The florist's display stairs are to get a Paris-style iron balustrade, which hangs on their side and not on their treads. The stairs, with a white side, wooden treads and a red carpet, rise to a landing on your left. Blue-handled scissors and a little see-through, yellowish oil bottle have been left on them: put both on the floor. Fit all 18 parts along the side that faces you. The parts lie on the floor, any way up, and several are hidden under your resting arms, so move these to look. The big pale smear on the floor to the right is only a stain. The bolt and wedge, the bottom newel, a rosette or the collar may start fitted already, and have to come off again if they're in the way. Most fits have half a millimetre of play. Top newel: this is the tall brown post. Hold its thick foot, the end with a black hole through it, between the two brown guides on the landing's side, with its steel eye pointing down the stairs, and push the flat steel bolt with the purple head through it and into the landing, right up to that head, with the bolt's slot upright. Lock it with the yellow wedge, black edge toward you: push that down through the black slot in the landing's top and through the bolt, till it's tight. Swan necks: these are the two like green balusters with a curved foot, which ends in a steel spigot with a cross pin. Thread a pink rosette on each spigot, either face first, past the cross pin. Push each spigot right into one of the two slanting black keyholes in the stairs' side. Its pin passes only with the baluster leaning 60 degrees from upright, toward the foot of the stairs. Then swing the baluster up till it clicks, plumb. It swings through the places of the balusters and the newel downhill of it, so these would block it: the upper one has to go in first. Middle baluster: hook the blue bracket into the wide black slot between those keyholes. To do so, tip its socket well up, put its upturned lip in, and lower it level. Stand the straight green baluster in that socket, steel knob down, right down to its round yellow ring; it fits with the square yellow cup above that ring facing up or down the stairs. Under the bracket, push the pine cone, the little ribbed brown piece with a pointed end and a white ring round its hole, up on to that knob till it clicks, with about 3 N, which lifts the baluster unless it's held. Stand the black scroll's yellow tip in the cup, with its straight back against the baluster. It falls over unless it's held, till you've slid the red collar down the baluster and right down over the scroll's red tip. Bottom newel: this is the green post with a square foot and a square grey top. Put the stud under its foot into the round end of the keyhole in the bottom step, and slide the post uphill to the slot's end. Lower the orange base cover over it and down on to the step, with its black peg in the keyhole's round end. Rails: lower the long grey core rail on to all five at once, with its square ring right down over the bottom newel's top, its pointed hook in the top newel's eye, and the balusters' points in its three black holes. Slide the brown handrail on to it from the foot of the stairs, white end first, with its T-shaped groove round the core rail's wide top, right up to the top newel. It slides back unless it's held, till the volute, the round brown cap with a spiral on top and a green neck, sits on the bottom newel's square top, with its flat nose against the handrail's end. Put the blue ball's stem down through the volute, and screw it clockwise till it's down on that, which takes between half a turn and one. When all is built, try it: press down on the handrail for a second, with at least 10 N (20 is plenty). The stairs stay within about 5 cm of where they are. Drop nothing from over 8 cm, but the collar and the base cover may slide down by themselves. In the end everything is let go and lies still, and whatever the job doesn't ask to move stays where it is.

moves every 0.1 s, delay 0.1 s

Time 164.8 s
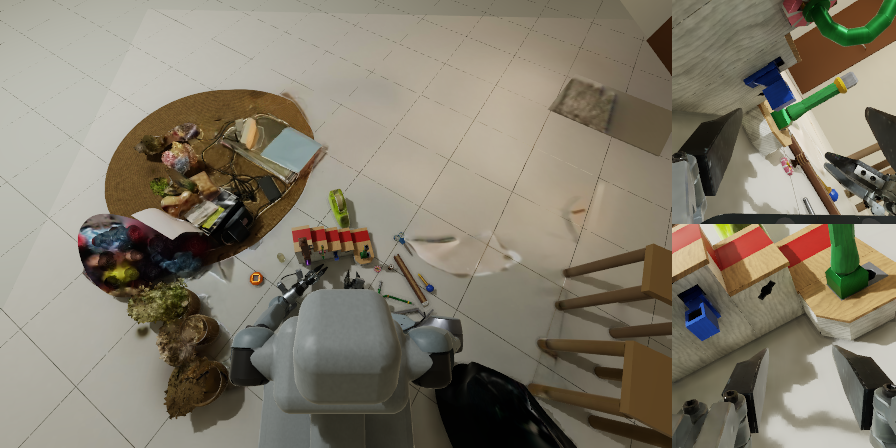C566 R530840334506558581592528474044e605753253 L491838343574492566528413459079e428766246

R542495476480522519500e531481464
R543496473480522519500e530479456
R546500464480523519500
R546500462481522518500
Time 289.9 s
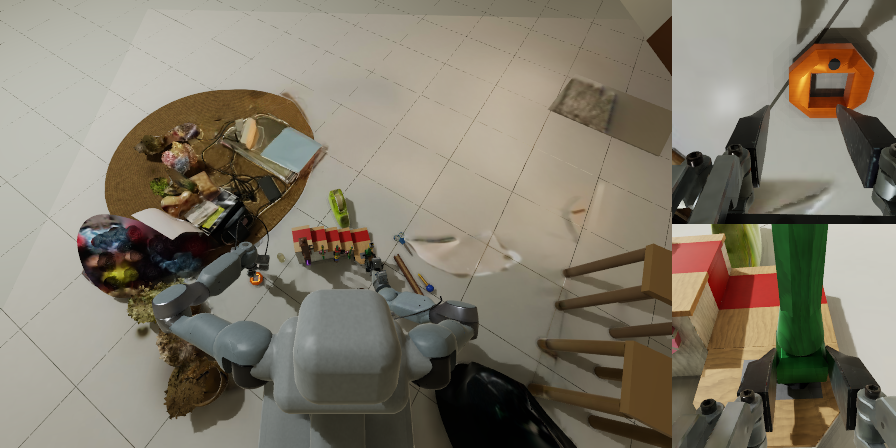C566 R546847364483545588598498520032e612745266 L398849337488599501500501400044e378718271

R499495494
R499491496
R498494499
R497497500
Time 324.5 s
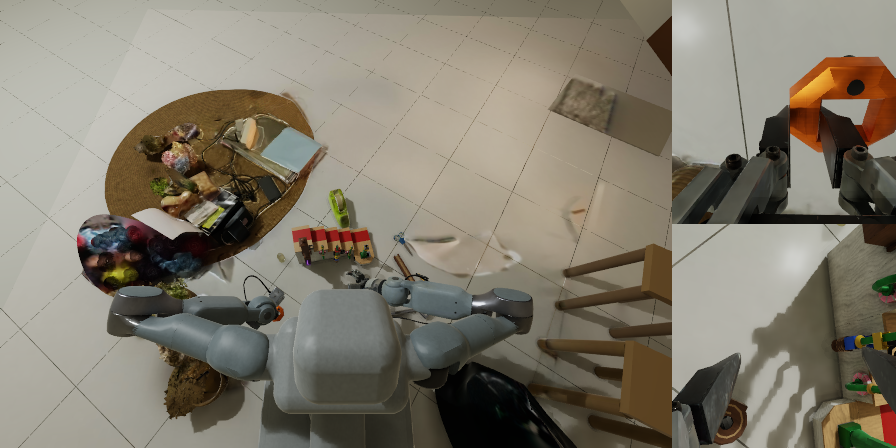C566 R513806310448582524476459588080e634710271 L435814284489598515587517454018e372690273

R493492496 L553495511507468496490
R499499498 L553499521509468496490
L551500521509467496490e542551539
L541500517507474497490
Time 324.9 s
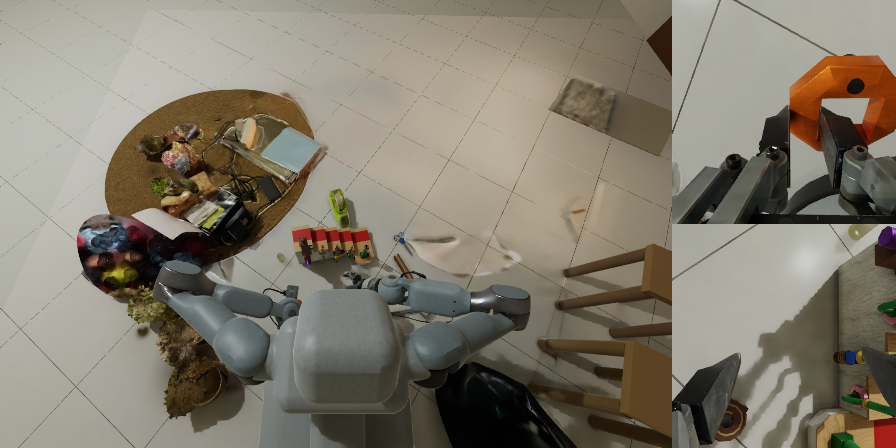C566 R511804309447582523474459588080e634710273 L456813289484597520599515504018e384706291

L531501513504482497490
L515501508502491499490
L505500505e507500508
Le503496505
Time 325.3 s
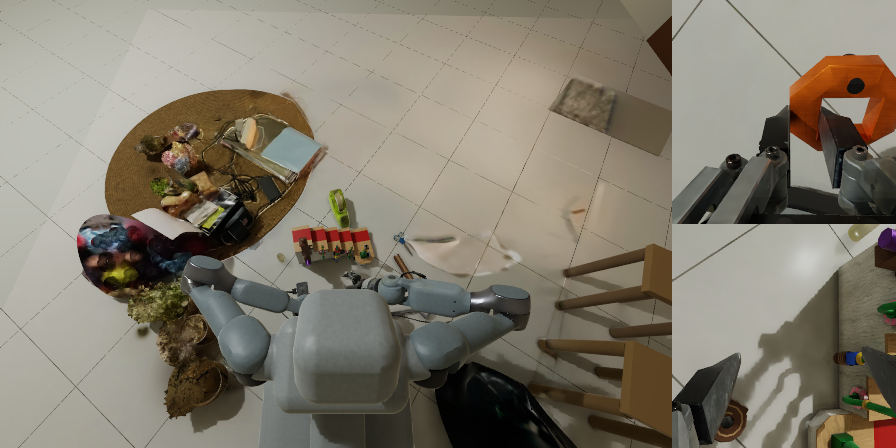C566 R511804309447582523474459587080e634710273 L464814291483597520597513521018e393715297

L501499503
L501500502
L500500502
L500500502
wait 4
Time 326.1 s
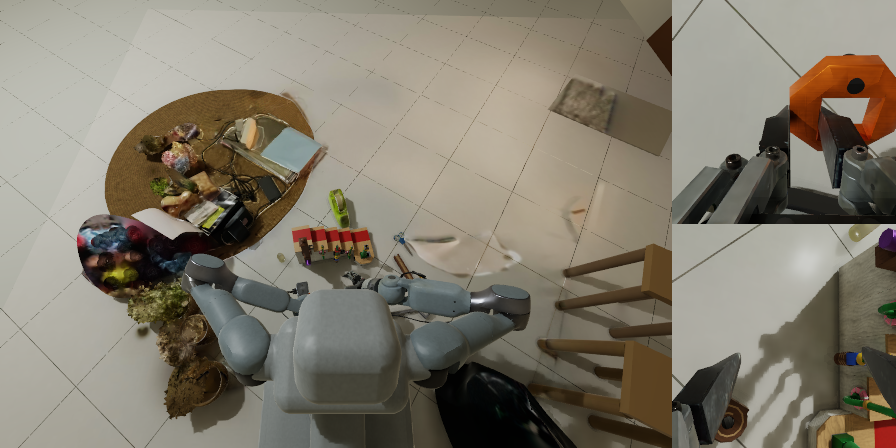C566 R511804309447582523474459588080e633711274 L464814292483596520597513520018e394714298

R495508503
R490517506501500501500
R489521507
R491522505
R492516505
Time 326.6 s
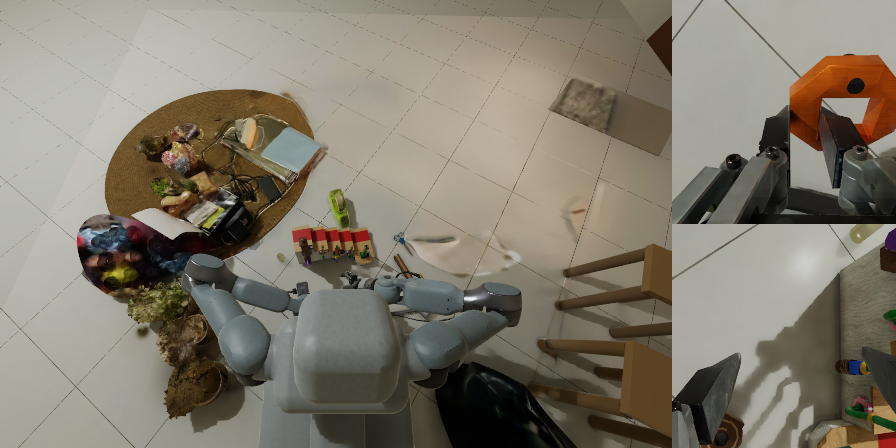C566 R506811311446581523474458587080e630715276 L464814292483596521597513520018e394714298

R495512504
R498506503
R500503501
hold
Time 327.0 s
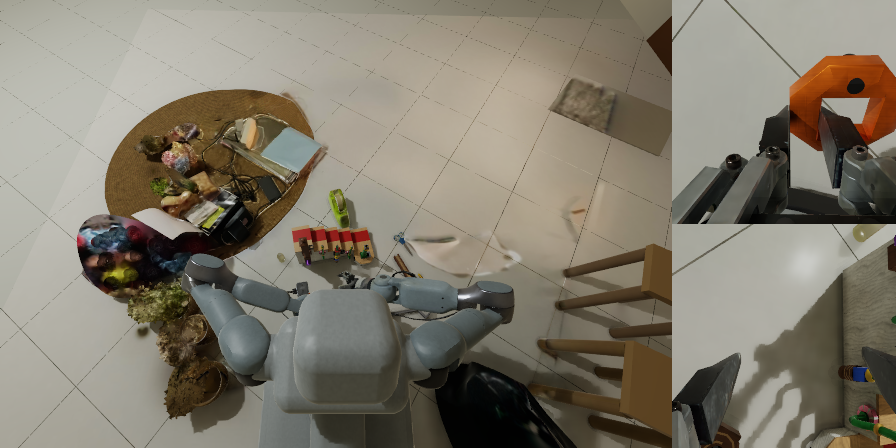C566 R505813312446581523474458587080e628718278 L464814292483596521597513520018e394714298

hold
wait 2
R500501501500500500460
R500500501500500501460
R499500500500500501460
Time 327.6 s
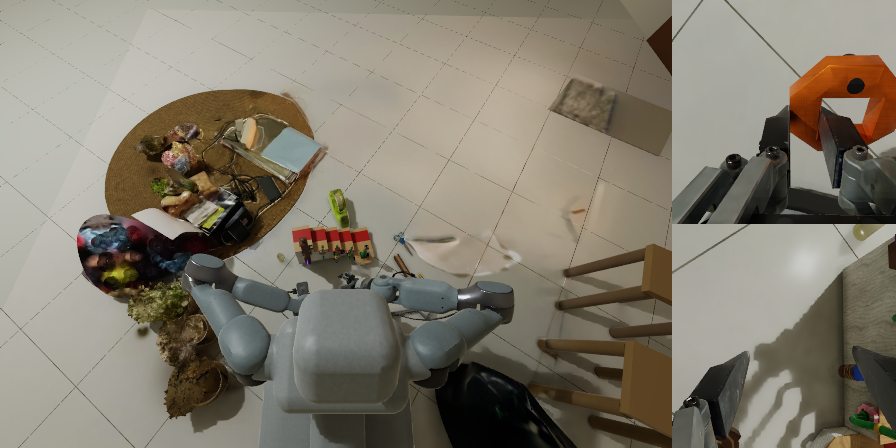C566 R505814312446581523475458587050e628718278 L464814292483596521597513520018e394714298

R501500501500500500460
R501500501500500500461
R501500501500500500474
R501500501500500500492
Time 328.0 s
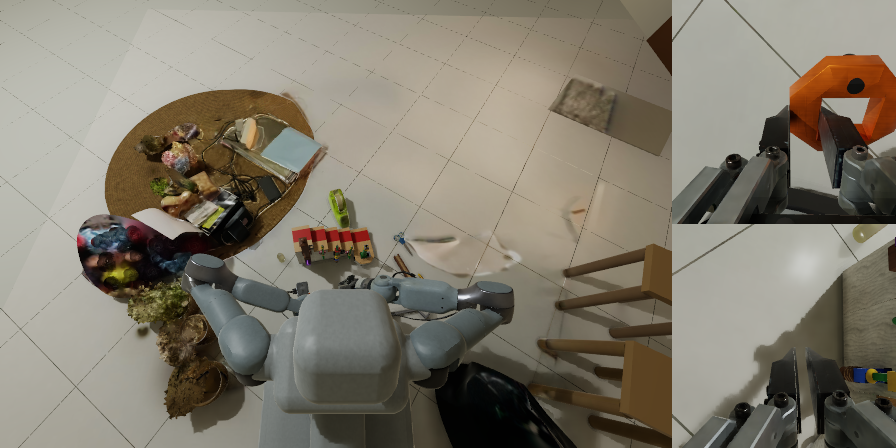C566 R505814312446581523475458587000e628718278 L464814292483596521597513520018e394714298

hold
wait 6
R500500500500500500540
R500500500500500500540
R500500500500500500540
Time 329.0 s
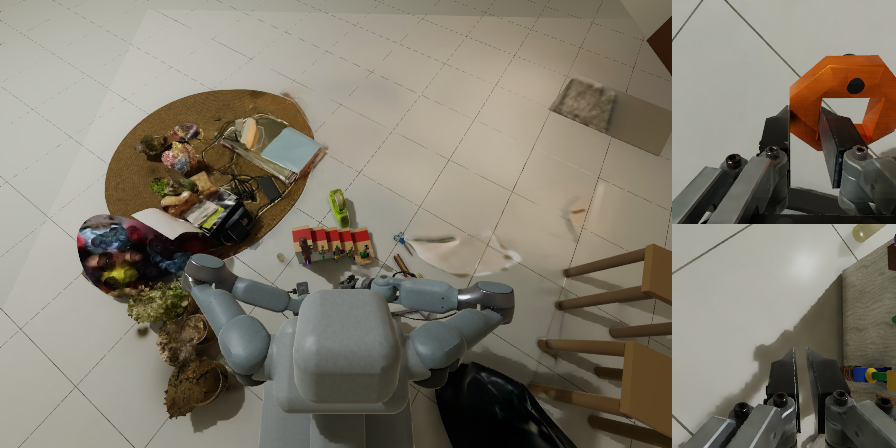C566 R505814312446581523475458587028e628718278 L464814292483596521597513520018e394714298

R500500500500500500540
R500500500500500500540
R500500500500500500528
R500500500500500500513
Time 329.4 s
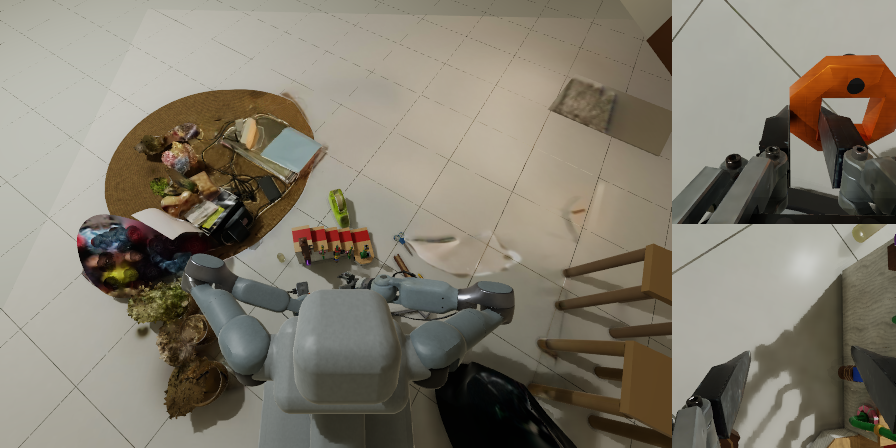C566 R505814312446581523475458587077e628718278 L464814292483596521597513520018e394714298

hold
hold
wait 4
R503495498
R506489497
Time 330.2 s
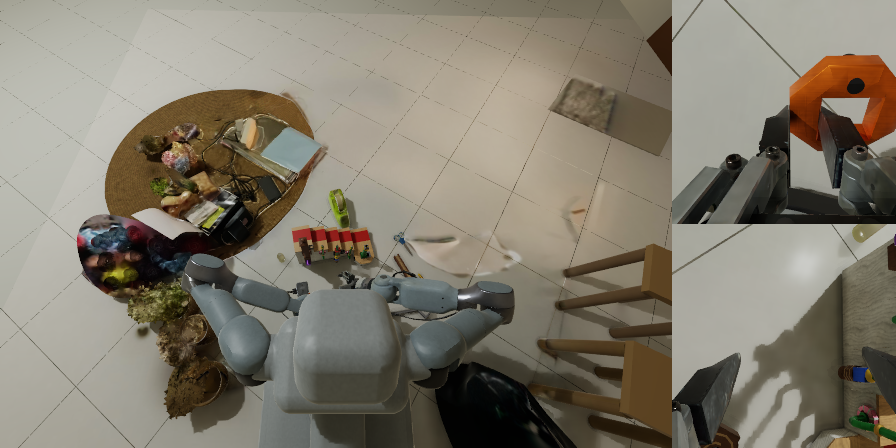C566 R506814312446581523475458587081e629717277 L464814292483596521597513520018e394714298

R506486496
R506485496
R503491497
R499496498
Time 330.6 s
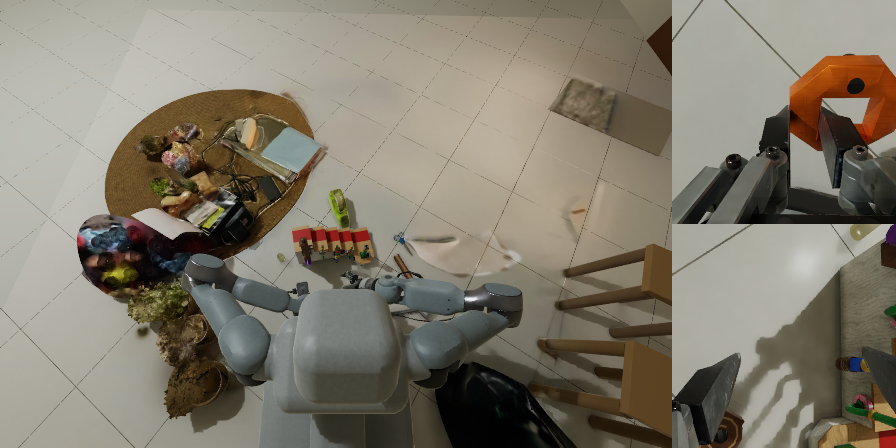C566 R509809311446581523475458587081e631714275 L464814292483596521597513520018e394714298

R498498498
R498499498
R498499499
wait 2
R494507502
R490514504
R493515505
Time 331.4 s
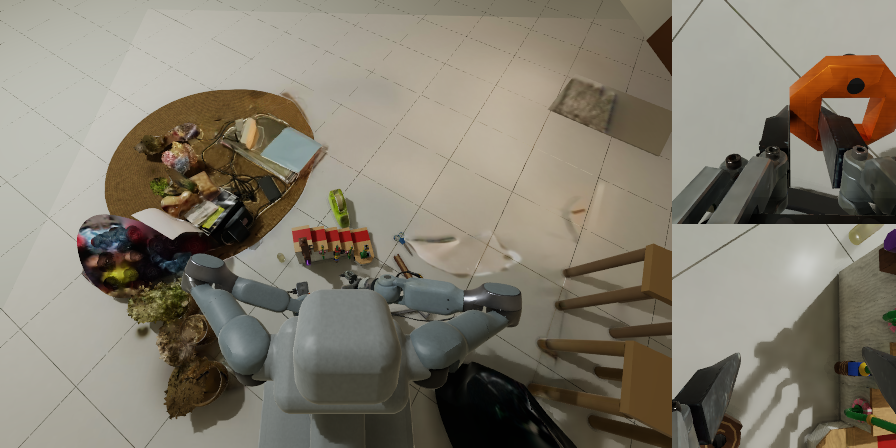C566 R507810311445581523475458587081e631715276 L464814292483596521597513520018e394714298

R496512503
R498507502
R500504500
R502502500
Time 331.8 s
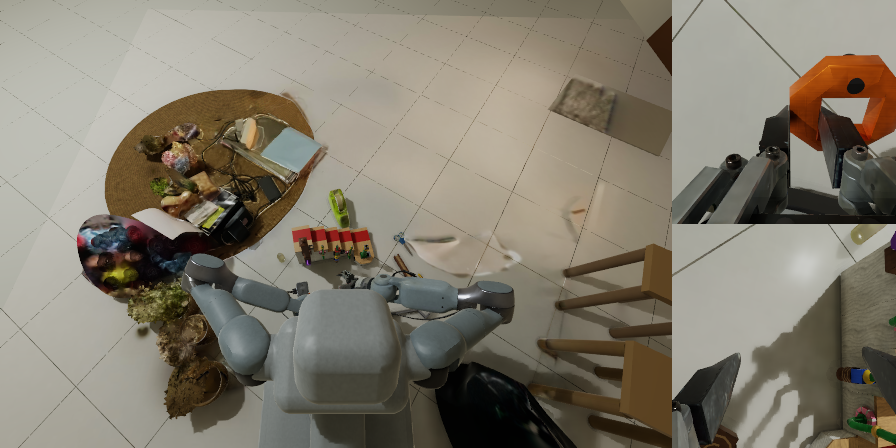C566 R505813312446581523475458587081e628718278 L464814292483596521597513520018e394714298

R501502500
R501502500
R501502500
hold
R500500500500500500460
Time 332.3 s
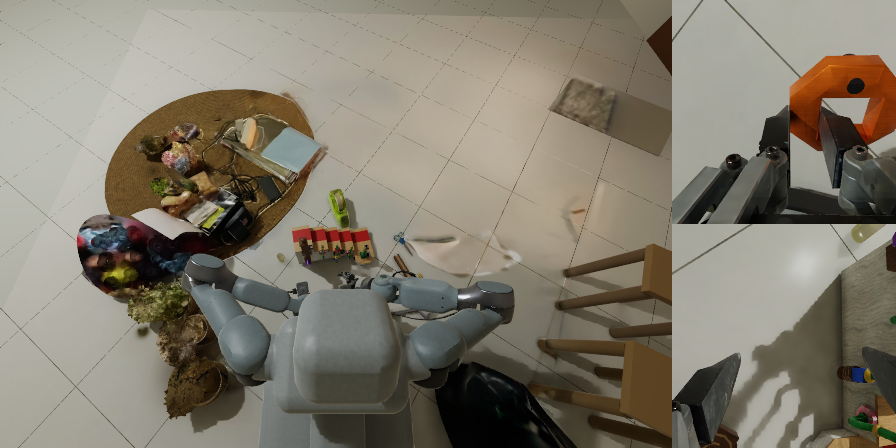C566 R505814312446581523475458587081e628718278 L464814292483596521597513520018e394714298

R500500500500500500460
R500500500500500500460
R500500500500500500460
R500500500500500500461
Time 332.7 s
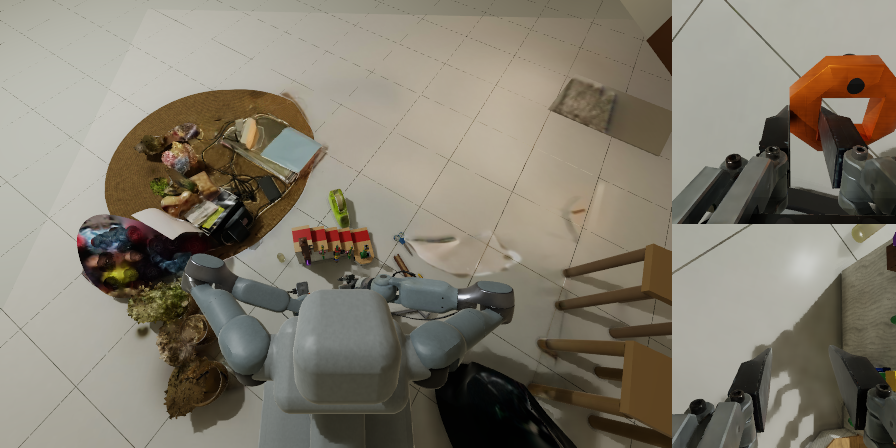C566 R505814312446581523475458587026e628718278 L464814292483596521597513520018e394714298

R500500500500500500474
R500500500500500500492
hold
hold
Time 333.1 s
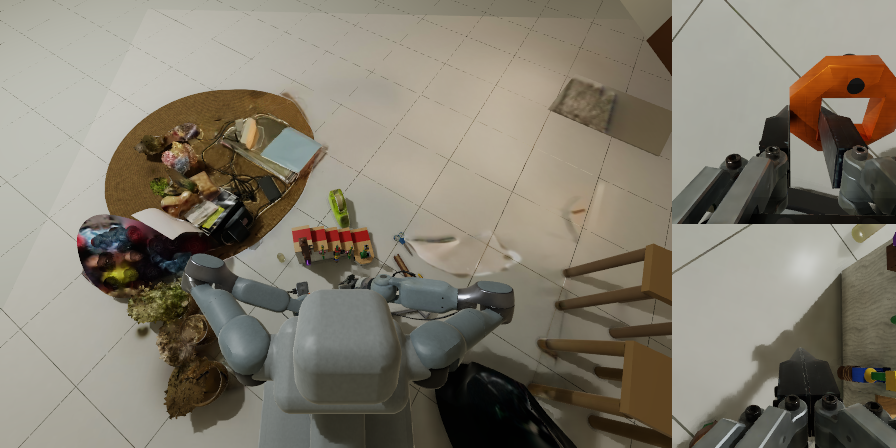C566 R505814312446581523475458587000e628718278 L464814292483596521597513520018e394714298

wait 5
R500500500500500500540
R500500500500500500540
R500500500500500500540
R500500500500500500540
R500500500500500500540
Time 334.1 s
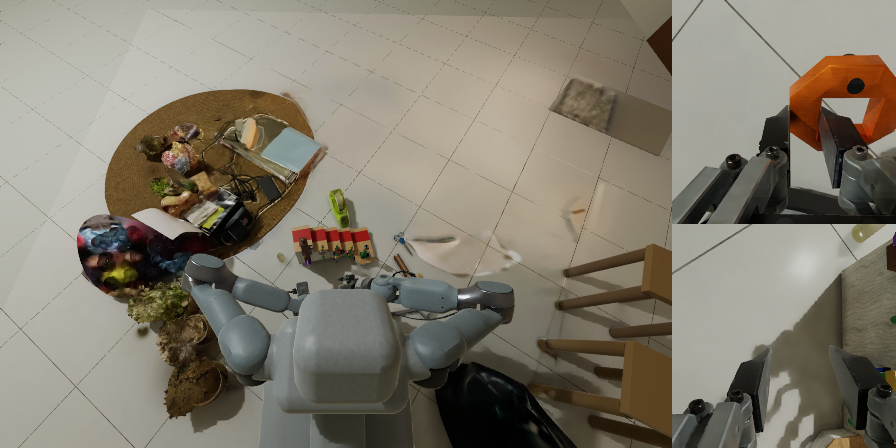C566 R505814312446581523475458587052e628718278 L464814292483596521597513520018e394714298

R500500500500500500528
R500500500500500500513
hold
hold
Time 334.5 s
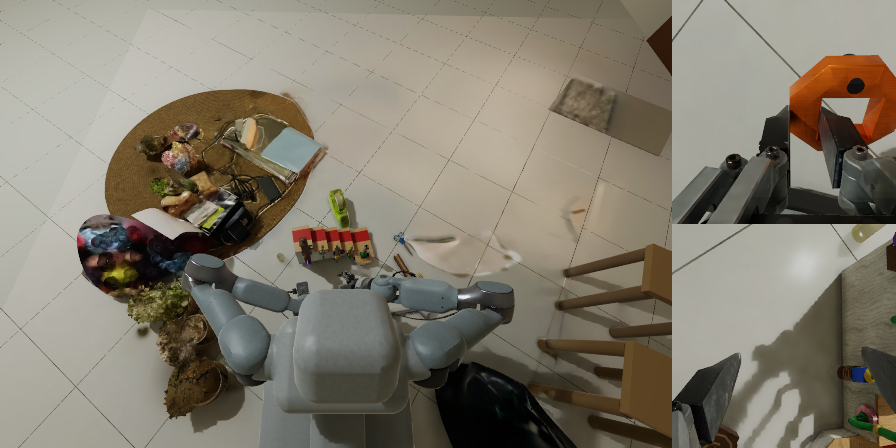C566 R505814312446581523475458587080e628717278 L464814292483596521597513520018e394714298

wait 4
R503495499
R507490497
R508486497
R507485497
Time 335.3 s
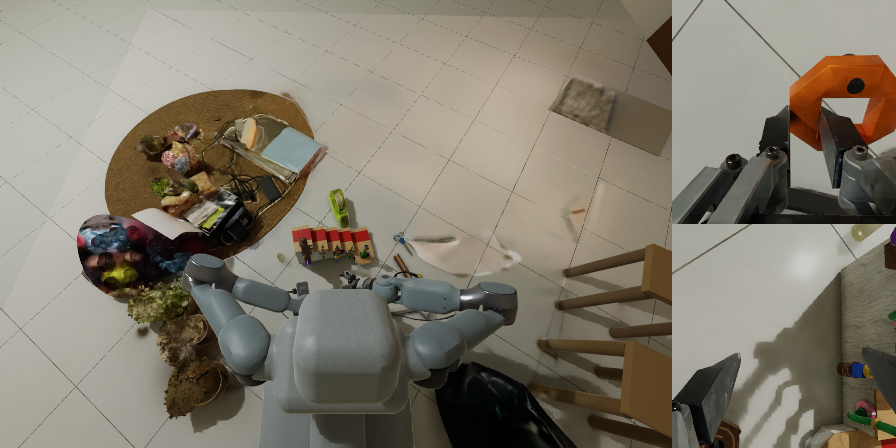C566 R507811311446581523474458587081e630716276 L464814292483596521597513520018e394714298

R504490498
R501495499
R499498500
hold
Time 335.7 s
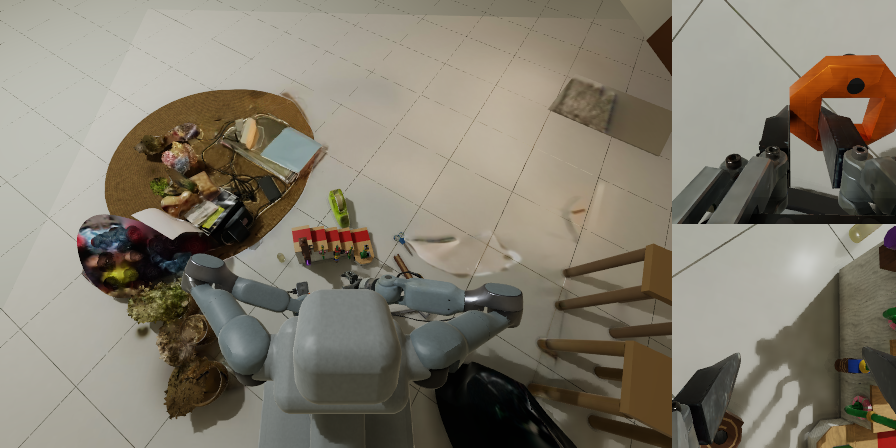C566 R508809311446581523475458587081e631714276 L464814292483596521597513520018e394714298

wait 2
R496506502
R491514504
R491514504
R495511502
R498506501
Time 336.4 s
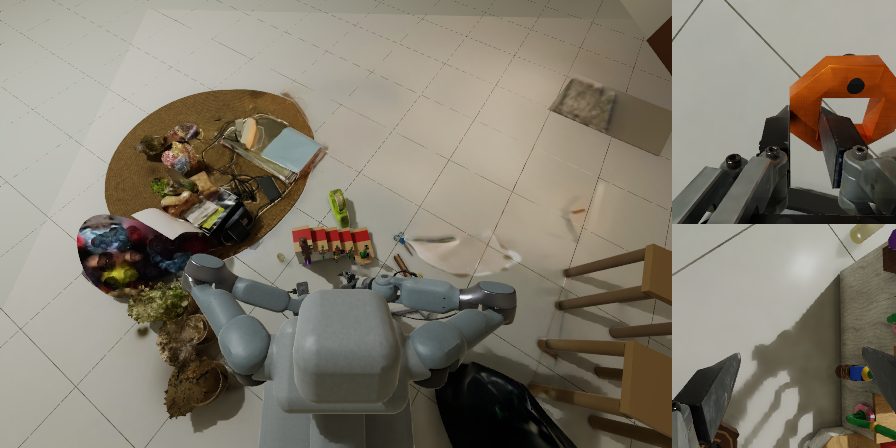C566 R505813312446581523475458587081e629717277 L464814292483596521597513520018e394714298

R500504499
R500502499
hold
R500501500500500500460
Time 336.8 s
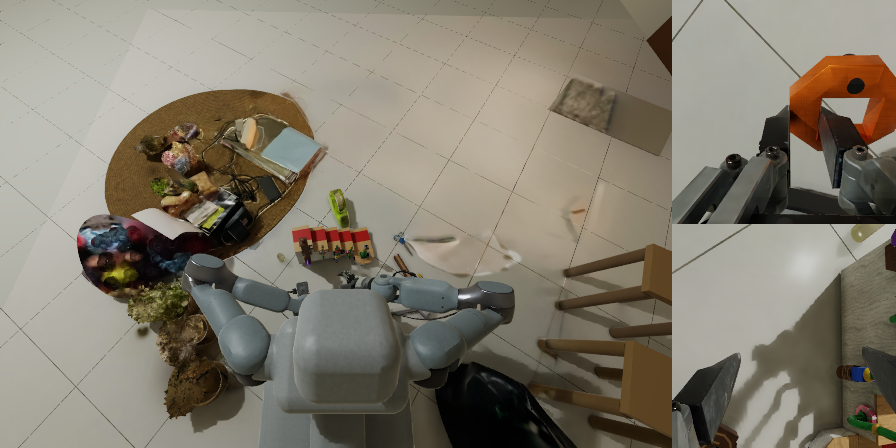C566 R505813312446581523475458587081e628718278 L464814292483596521597513520018e394714298

R500501500500500500460
R500501499500500500460
R499501499500500500460
R499500500500500500461
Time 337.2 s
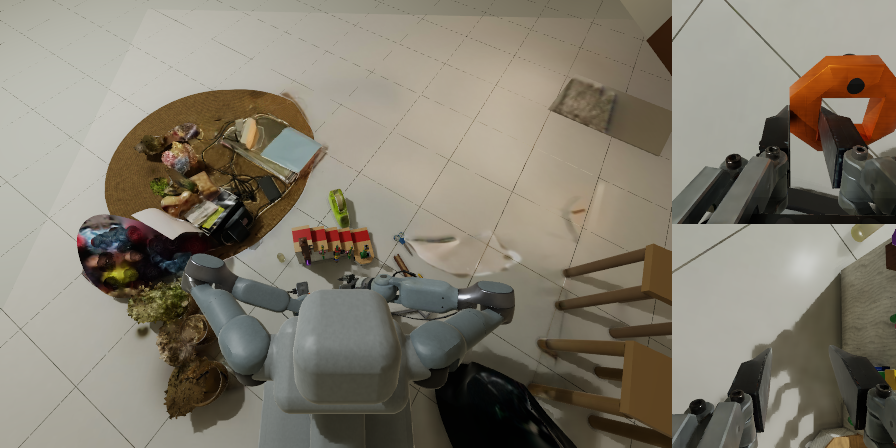C566 R505814312446581523475458587026e628718278 L464814292483596521597513520018e394714298

R500500501500500500474
R501500501500500500492
hold
hold
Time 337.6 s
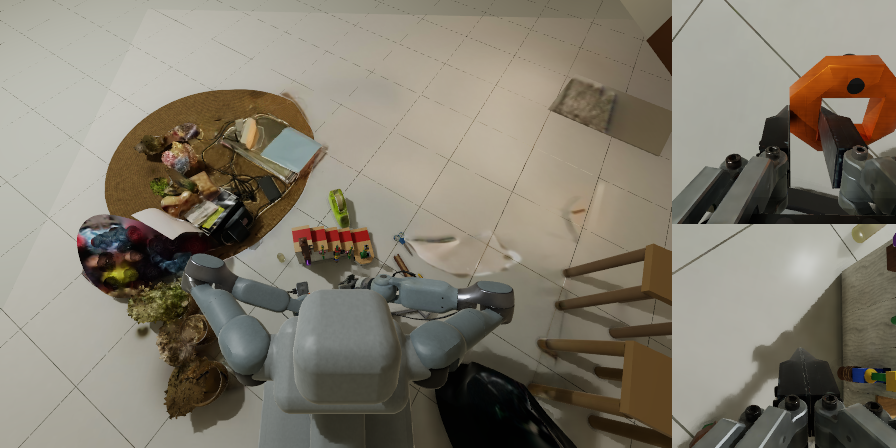C566 R505814312446581523475458587000e628718278 L464814292483596521597513520018e394714298

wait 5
R500500500500500500540
R500500500500500500540
R500500500500500500540
R500500500500500500540
R500500500500500500540
